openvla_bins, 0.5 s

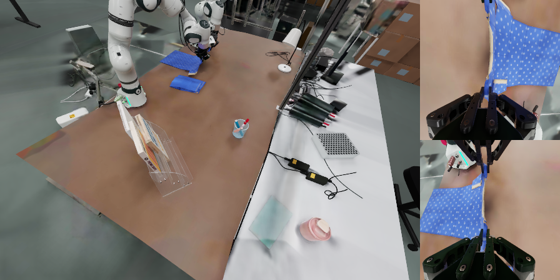R -67 -690 1402, -8 19 98, 92 38 0, 12. L 1 -858 1524, -22 52 83, -93 -38 -1, 12. Camera 869, 9 -58 -81

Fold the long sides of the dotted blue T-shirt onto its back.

181 153 131 132 118 145 1 180 153 131 136 112 128 1
